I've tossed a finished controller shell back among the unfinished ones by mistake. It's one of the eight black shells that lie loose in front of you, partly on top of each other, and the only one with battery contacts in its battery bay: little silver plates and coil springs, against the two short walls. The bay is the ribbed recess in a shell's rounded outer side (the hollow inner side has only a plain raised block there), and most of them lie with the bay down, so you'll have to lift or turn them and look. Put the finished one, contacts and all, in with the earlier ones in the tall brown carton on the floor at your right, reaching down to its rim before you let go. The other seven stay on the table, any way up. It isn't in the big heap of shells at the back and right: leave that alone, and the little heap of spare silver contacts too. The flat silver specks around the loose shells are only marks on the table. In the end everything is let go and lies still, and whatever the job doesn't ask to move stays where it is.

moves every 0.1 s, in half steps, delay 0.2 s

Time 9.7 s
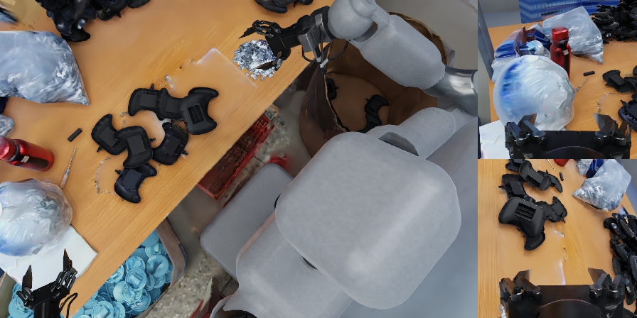C580 R505738359428569502449444565088e637715322 L385736230467559574590497543088e480695116

R457518447529468475500
R458520445530468473500
R462526446530466473500
R462528446529466472500
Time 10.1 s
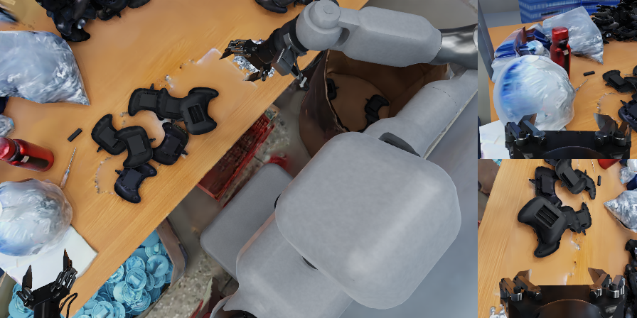C580 R495740349440580503427444539088e629687338 L385736230467559574590497543088e480695116

R464532445529468472500
R460528446529466475500
R459532444527466473500
R457530449527468473500
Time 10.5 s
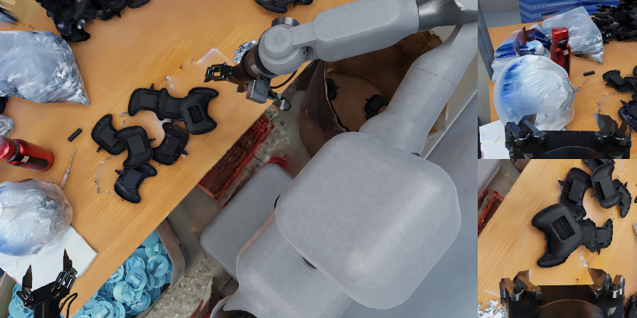C580 R486745338455589509411455509088e605650347 L385736230467559574590497543088e480695116

R457528452527468476500
R458526454527470476500
R466522460523476481500
R469518469518480484500
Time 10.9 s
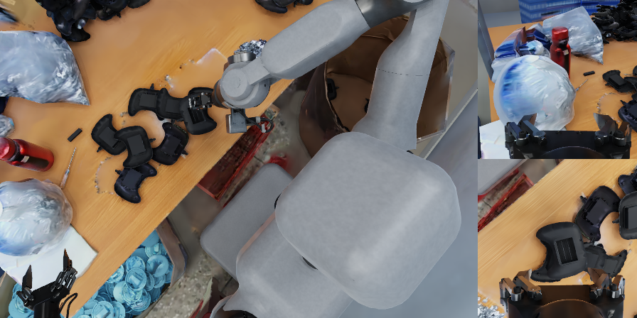C580 R478751327469593518406473480088e573634346 L385736230467559574590497543088e480695116

R479512481512486490500
R484506488508492494500
R494504497
hold
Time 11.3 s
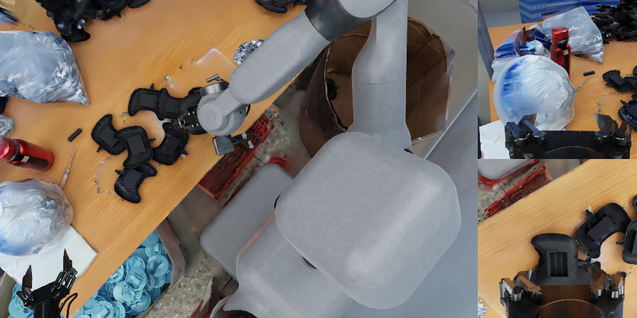C580 R473755321476594526407485466088e553629341 L385736230467559574590497543088e480695116

hold
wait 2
R498504509494498500500
R495506517489496503500
R489516536483496506500
